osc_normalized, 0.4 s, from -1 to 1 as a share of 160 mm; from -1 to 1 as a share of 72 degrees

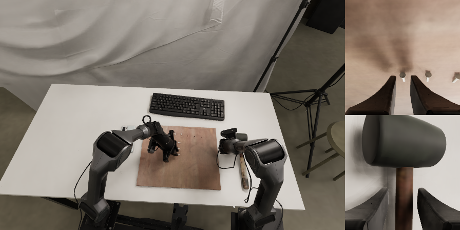R 330 -321 27, 35 -53 -77, -3 -83 56, 32. L 288 9 32, -8 -47 -88, 99 -13 -2, 16. Camera -104 15 946, 56 2 -83, 5 -100 1

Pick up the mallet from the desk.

[0.002, 0.001, 0.015, -0.003, -0.001, -0.002, 1.00, -0.003, 0.001, -0.002, 0.003, 0.004, -0.004, 0.68]
